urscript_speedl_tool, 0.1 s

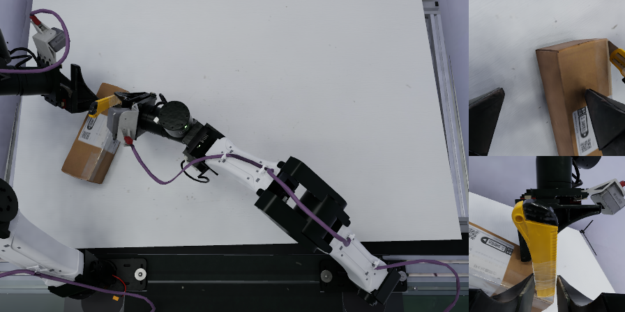R -264 636 246, -95 -1 32, 27 -56 78, 22. L -353 679 280, 58 73 37, 79 -39 -48, 95. Camera 749, 0 98 19, 100 0 0

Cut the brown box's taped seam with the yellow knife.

speedl(in_tool([0.002, -0.044, -0.001, -0.10, 0.03, -0.04]), a=5) # right
rq_move(225) # right
speedl(in_tool([0.000, 0.000, 0.000, 0.00, 0.00, 0.00]), a=5) # left
rq_move(4) # left
